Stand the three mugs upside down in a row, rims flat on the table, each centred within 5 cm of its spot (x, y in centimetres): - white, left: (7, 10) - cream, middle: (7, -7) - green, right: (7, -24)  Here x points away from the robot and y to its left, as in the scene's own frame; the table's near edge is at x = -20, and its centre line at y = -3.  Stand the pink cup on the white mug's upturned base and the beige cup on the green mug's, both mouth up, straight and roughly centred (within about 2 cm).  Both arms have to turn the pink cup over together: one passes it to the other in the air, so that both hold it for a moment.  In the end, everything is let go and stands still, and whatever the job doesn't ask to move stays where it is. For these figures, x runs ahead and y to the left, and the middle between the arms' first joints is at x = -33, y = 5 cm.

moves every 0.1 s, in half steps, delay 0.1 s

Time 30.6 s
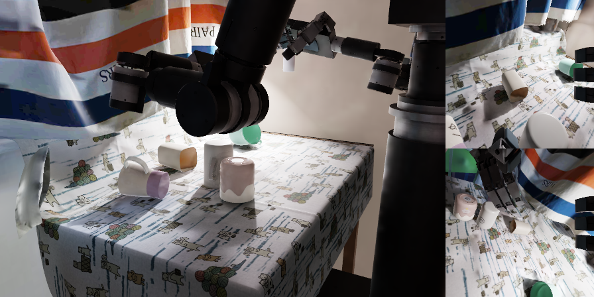C515 R539512541442567453539471412114e658535559 L486549502438565545532469590114e506524403

L405502424527468547500e582542450
L408508398516468548500e583536447
L421514384506470545500e575528450
L437512388496476541500e563520454
L457510410493484532500e546512464
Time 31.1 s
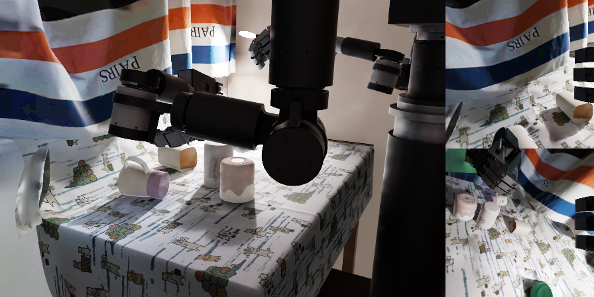C515 R539512541442567453539471412114e658535559 L462549479408523532523465591114e526534391

L478506446495490519500e527506479
L495504480499496505500e514502492
L500502496
hold
hold
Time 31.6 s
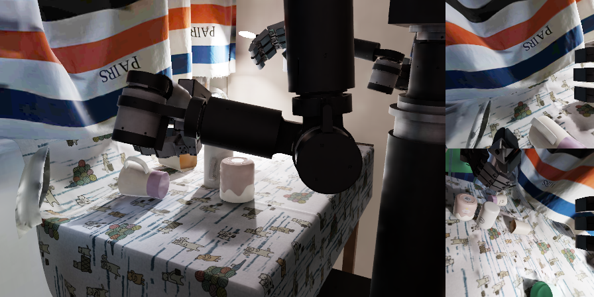C515 R539512541442567453539471412114e658535558 L458550469404512526521470593114e532535387

hold
R498494501499500503500e500500500
R494476506500502512500e498500492
R487452510499506522500e493502481
R484432509501508530500e487502470
R486418504502508536500e488502463
R487412498506506538500e487500457
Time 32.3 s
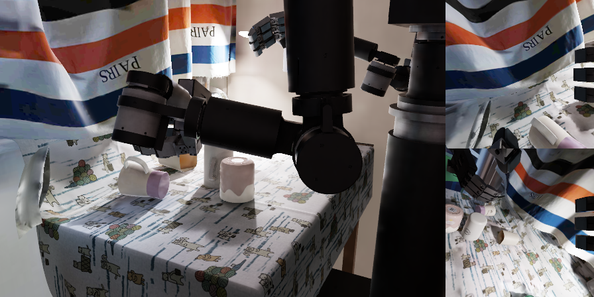C515 R536501542430555455540478411114e657535555 L458550469404512526521470593114e532535387

R489414488509504539500e486498455
R490422478510500538500e483498454
R491432468511498535500e483496454
R490446459512496528500e486494455
R487458454513492522500e487494457
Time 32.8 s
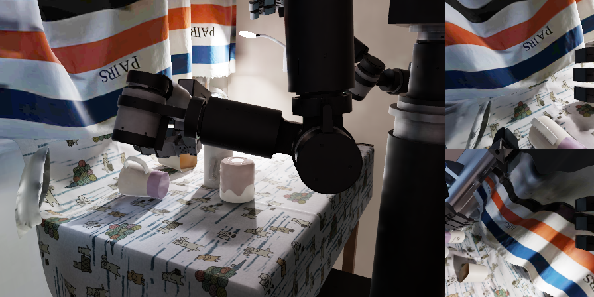C515 R533481536415531458544499410114e654534543 L458550469404512526521470593114e532535387

R486472455513490518500e488494463
R486484460510492513500e489494469
R489492469507494508500e492494479
R493496481505496504500e497496488
R498500492e500498496
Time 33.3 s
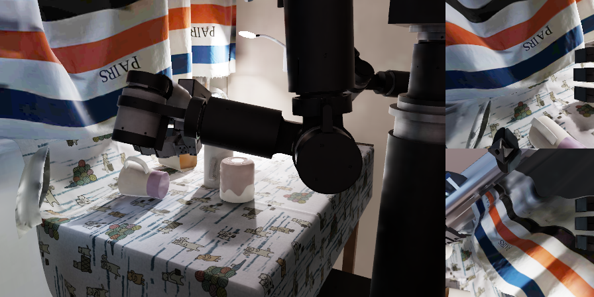C515 R530475526415523453550513414114e651533535 L458550469404512526521470593114e532535387

hold
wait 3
Re501500502
R501498502504502500500e501500502
R501496502510504501500e501500502
R501496502514506501500e499500503
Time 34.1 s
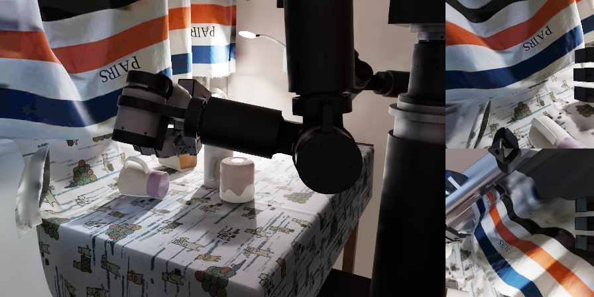C515 R530475526414524454550516415114e650533535 L458550469404512526521470593114e532535387

R500498504517510502500e499500503
R500498504523512503500e499500503
R502496503527514503500e498500504
R501500502532516502500e499500505
R498504501534516503500e499500505
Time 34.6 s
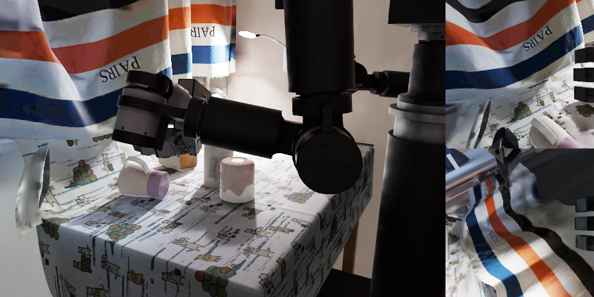C515 R530473527410529469540534415114e650533535 L458550469404512526521470593114e532535387

R497506502536516502500e497502506
R493512500540518502500e498502508
R492518498544520500500e497502506
R489524497546520499500e498500508
R486532499547520498500e498502508
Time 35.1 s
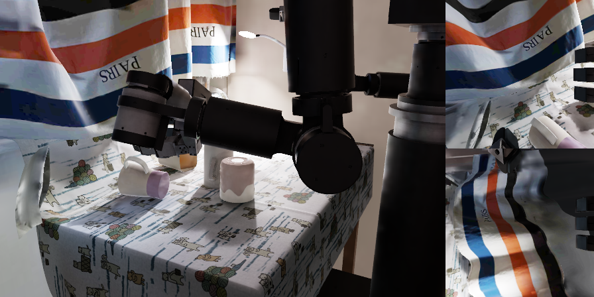C515 R529476527406535496526564427114e649533537 L458550469404512526521470593114e532535387

R482542501551520496500e498502508
R481550504553518495500e499502510
R479558508552518493500e497502511
R475568512552518490500e497502511
R473576518553518488500e497502511
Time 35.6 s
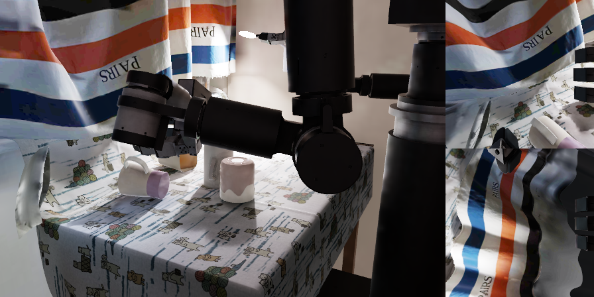C515 R524489528410533529520590460114e648533540 L458550469404512526521470593114e532535387

R474584527555518487500e497502511
R476590535554516485500e497502511
R478596543553516483500e497500511
R484602551550516483500e500500512
R488604558548514479500e500500512
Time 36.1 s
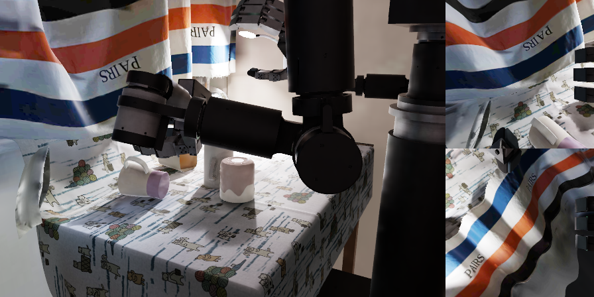C515 R517512537421523557529596503114e647533543 L458550469404512526521470593114e532535387

R492604565547514477500e500500512
R498604573547514477500e500500512
R506602578543512475500e500500512
R511596579539512475500e500500512
R517592581537512476500e500500512
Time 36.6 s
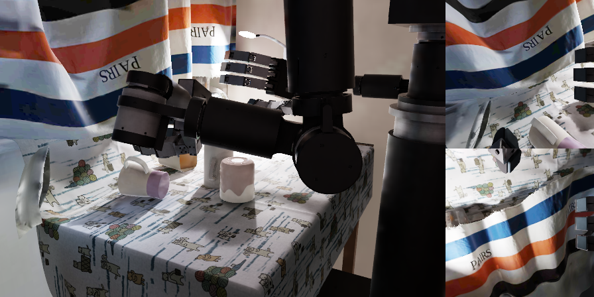C515 R516540555433511573551579535114e647534546 L458550469404512526521470593114e532535387

R523588584536510474500e499500510
R527580582532508475500e497500511
R528570576526508478500e499500510
R531564572526508480500e501500509
R532556567523508480500e500500507
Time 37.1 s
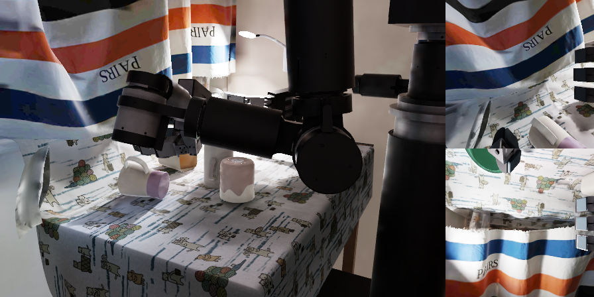C515 R523561576441502581569553549114e647534548 L458550469404512526521470593114e532535387

R529546557518506483500e499500505
R526540549515506486500e499500505
R521528541512504489500e500500504
R516520528508502491500e500500504
R509512516504502495500e501500502
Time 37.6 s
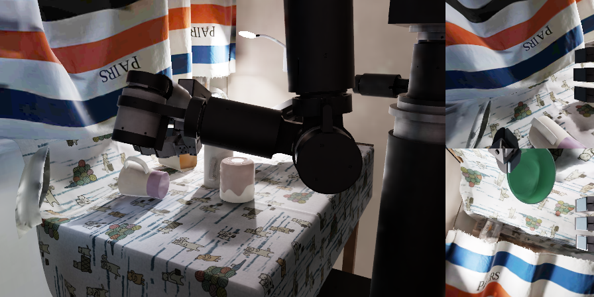C515 R530572589445498584578535552114e647534550 L458550469404512526521470593114e532535387

R503504505e500500500
hold
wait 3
R497504511503504501500
R497508523503508501500
R497508527500510500500
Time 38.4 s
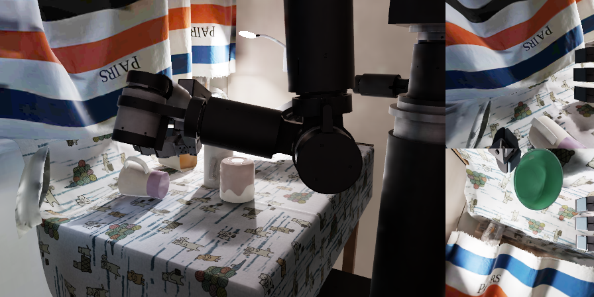C515 R531573593447497585580533551114e646534550 L458550469404512526521470593114e532535387

R494506526501510502500
R494508526503508501500
R497506518
R494504517
R489506520
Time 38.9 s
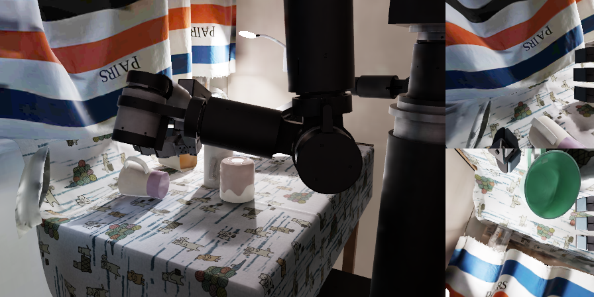C515 R530576598453496588583533546114e644534551 L458550469404512526521470593114e532535387

R488508523
R487508526
R487506526
R486506524
R491504517
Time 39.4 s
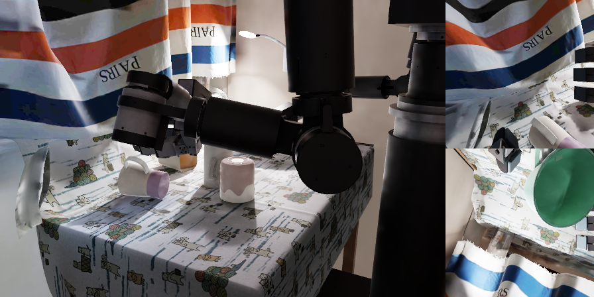C515 R526578605453496588583532546114e640534555 L458550469404512526521470593114e532535387

R487500501500502500467
R480498489500502500467
R483498494500500500506
R492500493498500501475
R499500498500500500477
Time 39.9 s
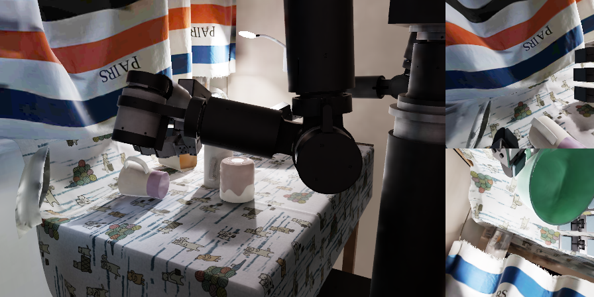C515 R523578605454496588583532545070e637534556 L458550469404512526521470593114e532535387

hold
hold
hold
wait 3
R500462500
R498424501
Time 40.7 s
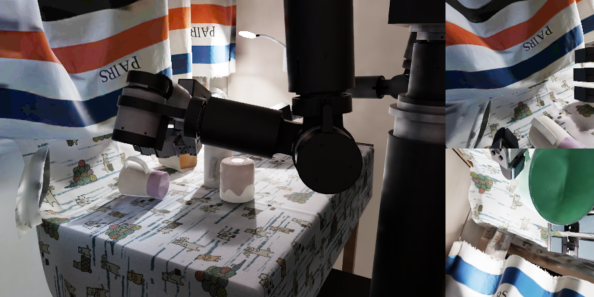C515 R523577605454497589584532545058e637534556 L458550469404512526521470593114e532535387

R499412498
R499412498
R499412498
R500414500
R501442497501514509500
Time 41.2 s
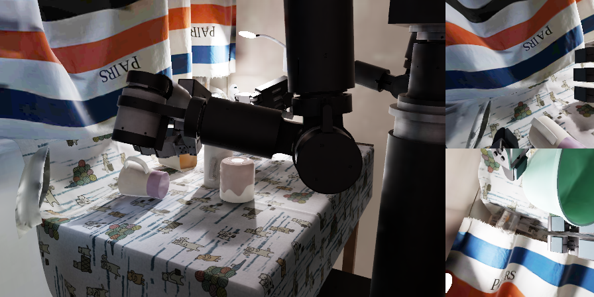C515 R523554605454497589584533544057e638534554 L458550469404512526521470593114e532535387

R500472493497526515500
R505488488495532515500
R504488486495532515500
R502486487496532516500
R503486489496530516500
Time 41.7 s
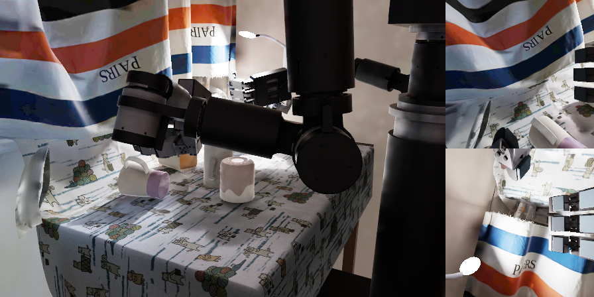C515 R523546603478494597587545523057e638532537 L458550469404512526521470593114e532535387

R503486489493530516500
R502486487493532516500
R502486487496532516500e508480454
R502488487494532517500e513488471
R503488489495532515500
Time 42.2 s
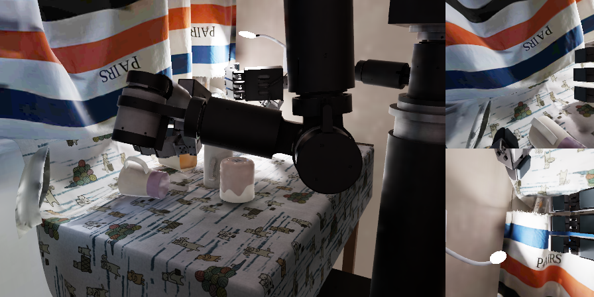C515 R523541601507496600581558496057e638526520 L458550469404512526521470593114e532535387

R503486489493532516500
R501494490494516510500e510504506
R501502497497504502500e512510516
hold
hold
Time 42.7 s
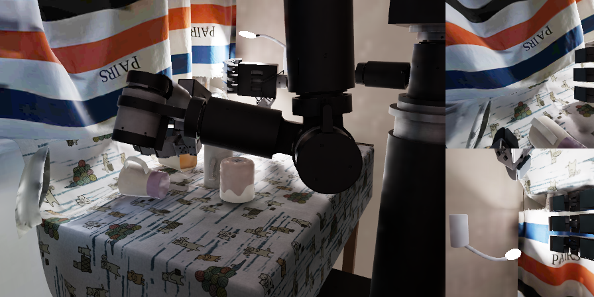C515 R523539599523501597574564481057e639525518 L458550469404512526521470593114e532535387

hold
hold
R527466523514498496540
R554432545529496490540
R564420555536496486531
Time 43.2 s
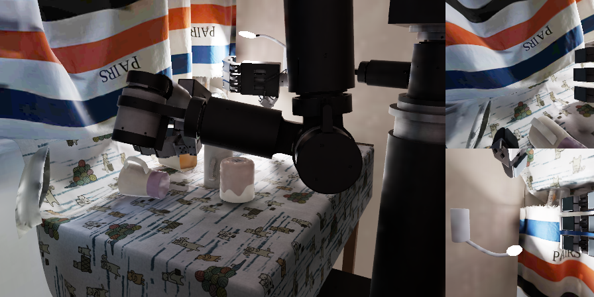C515 R527534601522494597576564487091e641525518 L458550469404512526521470593114e532535387

R563422553536496486518e546512531
R536456530521498492506e532512528
R509488508507500496500
hold
hold
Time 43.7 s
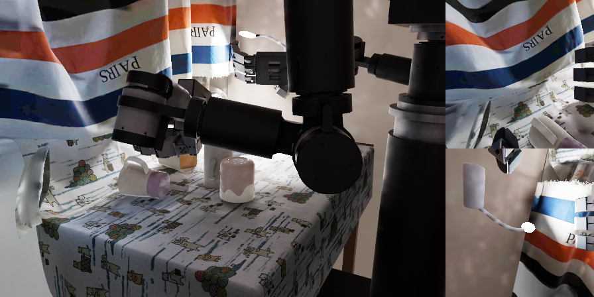C515 R537523610519474595581558500114e647526521 L458550469404512526521470593114e532535387

hold
hold
R497502499e500502504
R489510497494496501500e498504508
R478518494487490501500e492508514
R466526490480486502500e486510520
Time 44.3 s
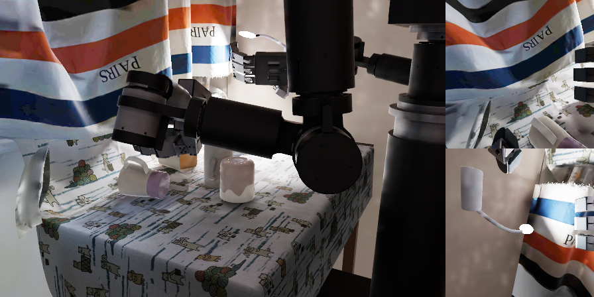C515 R536524609517478596581559499114e646527522 L458550469404512526521470593114e532535387

R458534487477484500500e481512527
R453542483471482498500e477514532
R451546480467478496500e473514537
R454550476464478493500e470514540
R457554474462478490500e470514543
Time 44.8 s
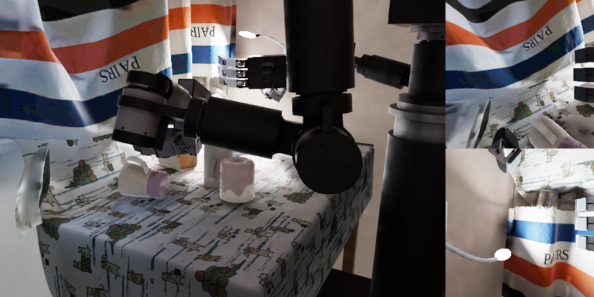C515 R524536604500505600582557497114e641530530 L458550469404512526521470593114e532535387

R462556471460478486500e467512547
R472556472459480485500e466510550
R484552472458484480500e466508550
R493550472459486477500e466506550
R502546476461486476500e466504550
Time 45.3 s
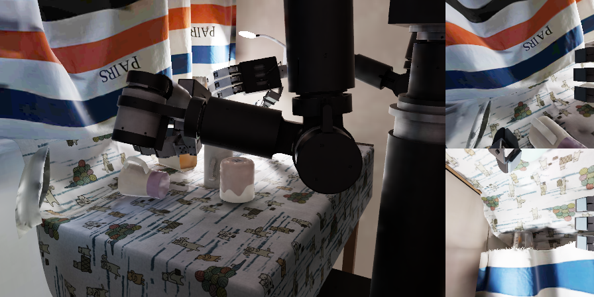C515 R517551596488546588591541491114e632533542 L458550469404512526521470593114e532535387

R510540478463488475500e469502546
R518532483467492475500e471500545
R522526487470494476500e475498540
R524520490473496477500e475496537
R525514492478498478500e480496533
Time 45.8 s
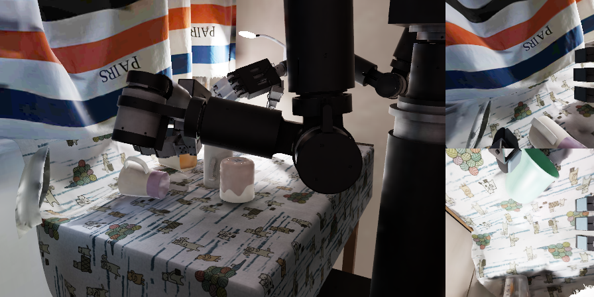C515 R521561590495575566598516489114e624533553 L458550469404512526521470593114e532535387

R522510494483498482500e485496525
R517506497489500488500e489498518
R509502499492500493500e494498510
Re497500506
hold
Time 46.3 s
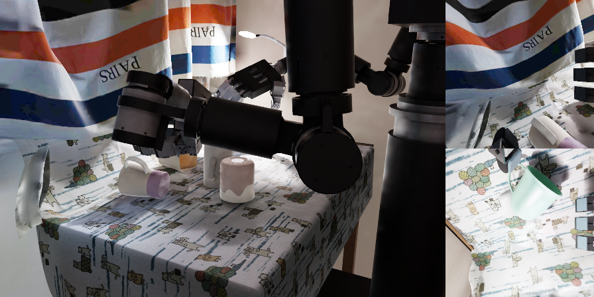C515 R525563588504583556599502489114e621532559 L458550469404512526521470593114e532535387

hold
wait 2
R500510504501500497500
R498522508500500496500
R497526511500500496500
R497524511500498493500
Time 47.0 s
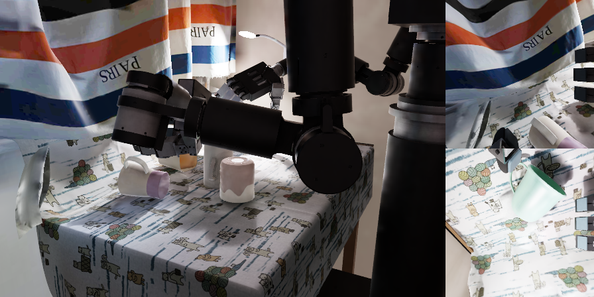C515 R525566589506583555599500489114e620532560 L458550469404512526521470593114e532535387

R498524513500498493500
R496524514500500496500
R498516508
R498516508500500496500
R497524511499498494500
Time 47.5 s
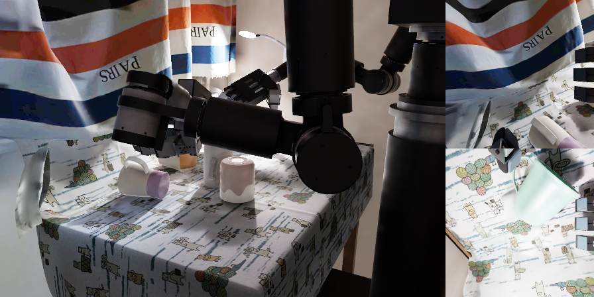C515 R525572592510583555599495489114e618531563 L458550469404512526521470593114e532535387

R498526513500498493500
R497524511
R495524512500500496500
R498526513499500494500
R498516508
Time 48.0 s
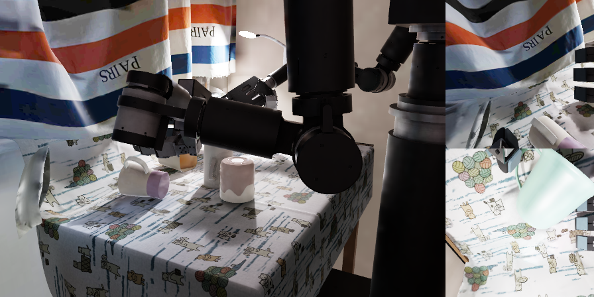C515 R524579595514583555599490490114e615530566 L458550469404512526521470593114e532535387

R487508501499500498466
R476506498500500500466
R479504500500500500506
R490502499500500500475
R498500501502500499478
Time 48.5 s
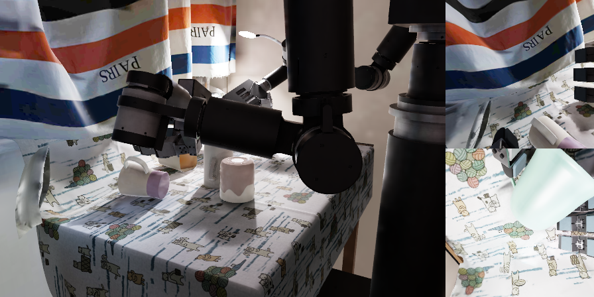C515 R521581595515583554599488490069e612529567 L458550469404512526521470593114e532535387

hold
hold
hold
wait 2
R499470498
R500440500
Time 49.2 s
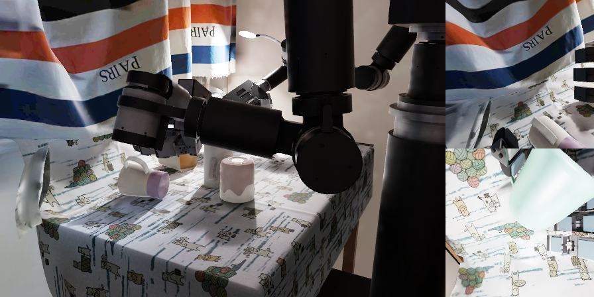C515 R521580596516582555599487490058e612529567 L458550469404512526521470593114e532535387

R498428501
R500430500
R496452500504508514500
R493476500506518526500
R495486491504522528500
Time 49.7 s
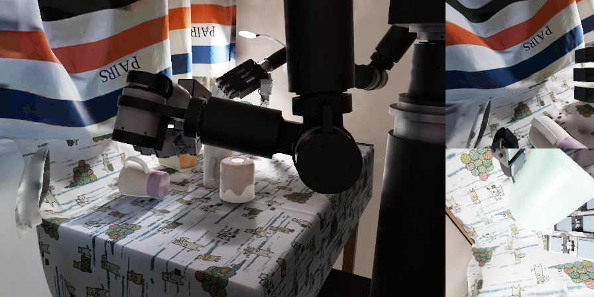C515 R519564596512582556599496486058e612529565 L458550469404512526521470593114e532535387

R495488491506522526500
R494486494507522528500
R496490493504522528500
R493486492504522528500
R493486492504522528500
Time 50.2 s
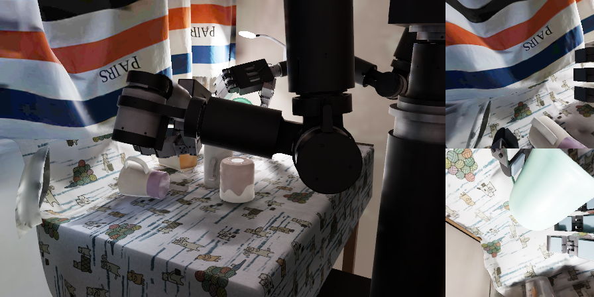C515 R517560595502580560592522467058e625532548 L458550469404512526521470593114e532535387

R495486491504522528500
R495486491504522528500
R492486491503522529500
R493486492503522529500
R495488491503522529500
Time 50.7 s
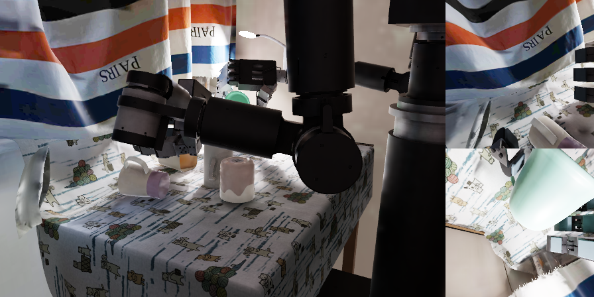C515 R515555594494575566574548453058e634531534 L458550469404512526521470593114e532535387

R492488491503522529500
R496494493498512517500
R499498494496502505500e505502501
Re507504508
hold
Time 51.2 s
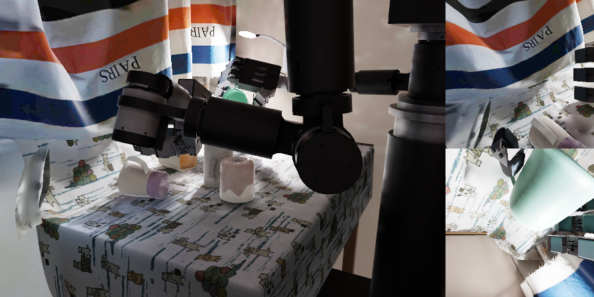C515 R514554593491573568560558445058e636529527 L458550469404512526521470593114e532535387

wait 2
R499500503e499500503
R495500507497504499500e497500502
R490500510496510500500e491500501
R487500514493514500500e488500500
R484500516488518500500e482500501
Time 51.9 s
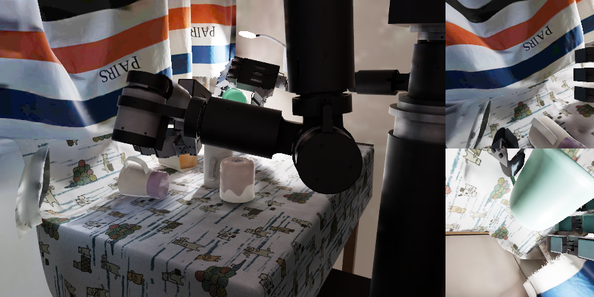C515 R513554595495574567557557441058e635529528 L458550469404512526521470593114e532535387

R482502517487522498500e479498500
R485508514485522495500e477498500
R485514511484524493500e475498501
R491518508485524490500e472498500
R492524498481524488500e470496501
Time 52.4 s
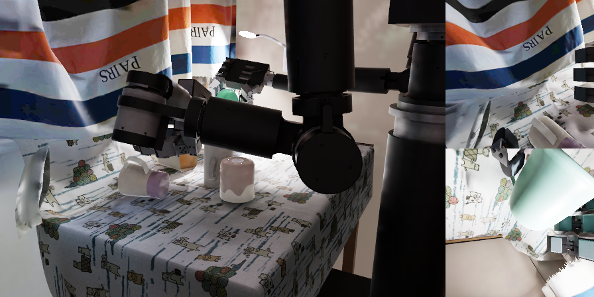C515 R510557599511582556546546424058e629529529 L458550469404512526521470593114e532535387

R498528492482524485500e470496501
R502532483481522483500e470496501
R509532479483520480500e470496501
R508536463477518481500e468492498
R515532466482516478500e470494501
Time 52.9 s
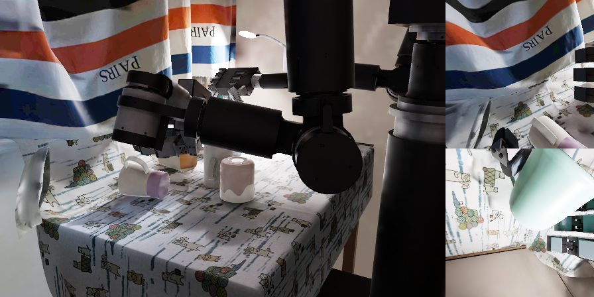C515 R511565595535586537534526409058e622528529 L458550469404512526521470593114e532535387

R518530459482514478500e473494502
R521528460485512479500e476494502
R522522462488510479500e479494503
R520518467489506481500e480496502
R516514472491506484500e485496502
